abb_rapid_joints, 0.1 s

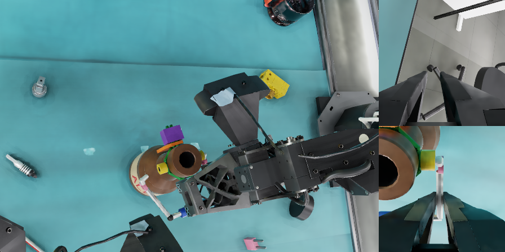R joints 9 12 1 -1 77 85, -79 -65 141, 2 -1 -100, 28 -96 2, 4. L joints -31 4 29 2 2 -63, -260 42 148, -42 -69 -59, -68 -18 71, 12. Camera -114 199 696, 19 -38 -90, -9 -92 37
T_ROB_R: MoveAbsJ [8.7,12.5,1.1,-0.9,77.4,85.1], vmax, fine, tool0;
T_ROB_R: g_MoveTo 3.8;
T_ROB_L: MoveAbsJ [-30.5,3.6,28.9,1.9,1.7,-63.1], vmax, fine, tool0;
T_ROB_L: g_MoveTo 11.7;

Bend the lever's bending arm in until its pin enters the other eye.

T_ROB_R: g_MoveTo 0.0;
T_ROB_L: MoveAbsJ [-26.8,-1.3,27.1,14.3,24.3,-58.2], vmax, fine, tool0;
T_ROB_L: g_MoveTo 3.1;
